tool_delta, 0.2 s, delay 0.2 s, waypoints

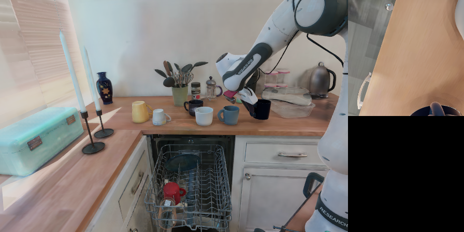R 389 386 942, 51 85 10, -22 2 97, 12. Camera 473, -3 39 92, 100 6 0

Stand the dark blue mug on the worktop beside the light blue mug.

R505507513499496503488
